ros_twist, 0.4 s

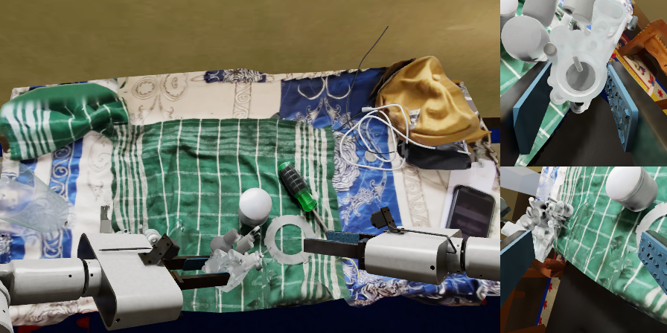R 431 -172 171, 25 78 -57, 30 -62 -72, 70. L 397 -2 154, 10 -83 -55, -69 -45 57, 33. Camera 286 -10 865, 36 -7 -93, -5 -100 6

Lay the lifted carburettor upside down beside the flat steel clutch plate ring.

right_twist: {linear: {x: 0.117, y: 0.043, z: -0.092}, angular: {x: -1.28, y: -0.50, z: 0.28}}
right_gripper: {position: 0.079}
left_twist: {linear: {x: -0.010, y: 0.003, z: -0.099}, angular: {x: 0.98, y: -0.82, z: -1.06}}
left_gripper: {position: 0.000}
